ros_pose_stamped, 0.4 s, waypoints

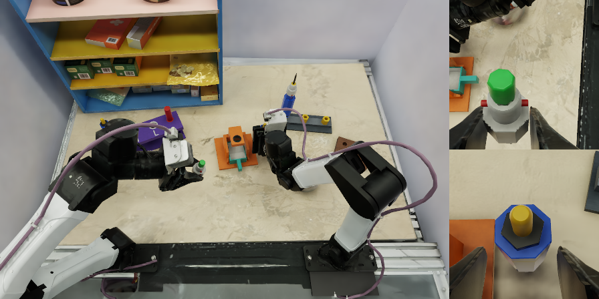R 378 -110 61, 92 15 -37, 15 -99 -2, 50. L 140 79 304, 19 -92 -35, -98 -17 -9, 28. Camera -165 22 949, 49 0 -87, -1 -100 0
right_pose: {position: {x: 0.3781, y: -0.1097, z: 0.0611}, orientation: {x: -0.825, y: -0.055, z: -0.561, w: 0.052}}
right_gripper: {position: 0.0496}
left_pose: {position: {x: 0.1399, y: 0.0788, z: 0.3038}, orientation: {x: 0.612, y: -0.548, z: 0.459, w: 0.338}}
left_gripper: {position: 0.0280}

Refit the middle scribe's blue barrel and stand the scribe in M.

right_pose: {position: {x: 0.3876, y: -0.1096, z: 0.0560}, orientation: {x: -0.827, y: -0.063, z: -0.557, w: 0.047}}
right_gripper: {position: 0.0500}
left_pose: {position: {x: 0.1401, y: 0.0789, z: 0.3030}, orientation: {x: 0.613, y: -0.548, z: 0.459, w: 0.337}}
left_gripper: {position: 0.0000}
